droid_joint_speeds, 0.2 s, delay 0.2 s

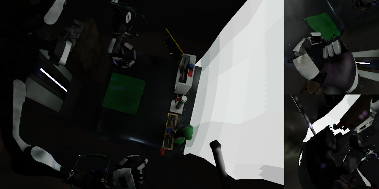R joints -66 -58 92 17 85 -11, 529 -290 184, 34 87 -35, -76 3 -65, 26, tips 19 98 73, 20 47 77, 16 74 8, 35 72 0, 51 73 -14. L joints 74 -49 62 59 -71 126, 335 175 57, 62 -28 -73, -45 -89 -4, 40, tips 32 -102 70, 30 -35 72, 21 -72 11, 36 -69 -3, 50 -67 -14. Camera 531 -268 1162, -7 25 -97, 97 26 0

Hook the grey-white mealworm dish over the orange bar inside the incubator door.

[0.00, 0.00, 0.00, 0.00, 0.00, 0.00, 0.66, 0.000, 0.000, 0.000, 0.000, 0.000, 0.000, 0.000, 0.000, 0.000, 0.000, 0.000, 0.000, 0.000, 0.000, 0.000, -0.13, -0.05, -0.02, -0.58, 0.19, 0.19, 0.72, 0.000, 0.000, 0.000, 0.000, 0.000, 0.000, 0.000, 0.000, 0.000, 0.000, 0.000, 0.000, 0.000, 0.000, 0.000]
